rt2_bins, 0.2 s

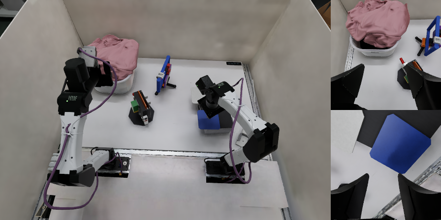R 258 -188 176, 30 -24 -92, -85 -51 -14, 58. L 298 313 390, 94 2 -35, 2 -100 -1, 85. Camera -200 26 988, 49 0 -87, 4 -100 2

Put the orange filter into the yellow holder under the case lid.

0 128 150 131 122 117 153 82 128 128 128 128 128 128 3
